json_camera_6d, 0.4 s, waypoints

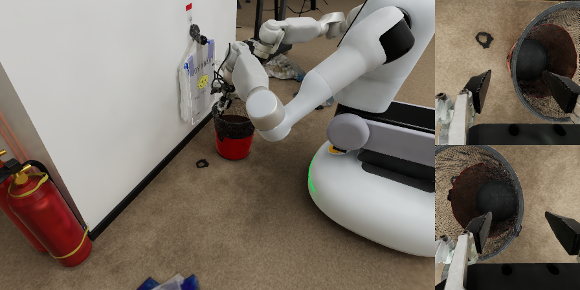R 148 -280 1362, -28 73 62, 50 -45 75, 72. L 29 -150 1207, -15 59 80, 50 -65 57, 71. Camera 983, 0 -76 -65
{"right": {"position": [0.148, -0.280, 1.362], "rotation": [-0.823, -0.515, 0.239, 0.495, -0.446, 0.745], "gripper": 0.072}, "left": {"position": [0.029, -0.150, 1.207], "rotation": [-0.851, -0.486, 0.199, 0.504, -0.647, 0.572], "gripper": 0.071}}

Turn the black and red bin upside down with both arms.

{"right": {"position": [0.152, -0.280, 1.364], "rotation": [-0.833, -0.488, 0.263, 0.502, -0.463, 0.730], "gripper": 0.072}, "left": {"position": [0.034, -0.148, 1.210], "rotation": [-0.858, -0.458, 0.231, 0.500, -0.645, 0.578], "gripper": 0.069}}
